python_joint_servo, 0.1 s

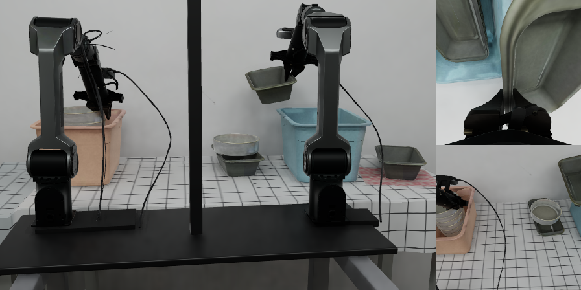R joints -4 91 -93 12 55 -8, 450 -289 296, 64 11 -76, -2 99 12, 9. L joints -7 94 -73 -8 36 11, 440 268 184, 57 -8 -82, 18 98 3, 19. Camera -1043 -22 414, 98 -3 -22, -3 -100 0
right.servo_j([-0.070, 1.595, -1.629, 0.214, 0.965, -0.135])
right.gripper.move(0.009)
left.servo_j([-0.125, 1.646, -1.268, -0.136, 0.622, 0.197])
left.gripper.move(0.019)

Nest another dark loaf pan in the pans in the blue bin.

right.servo_j([-0.231, 1.612, -1.646, 0.275, 1.052, -0.364])
right.gripper.move(0.000)
left.servo_j([-0.117, 1.606, -1.308, -0.124, 0.694, 0.186])
left.gripper.move(0.022)
